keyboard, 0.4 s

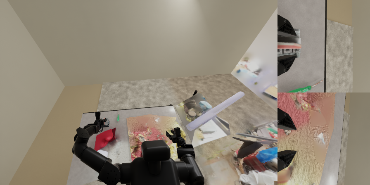R 305 1117 516, -21 63 75, 96 0 27, 46. L -450 1169 704, -7 71 70, 100 0 10, 43. Camera 1276, -1 71 71, 100 1 0

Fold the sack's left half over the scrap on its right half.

R> a45 f6 w12 x1
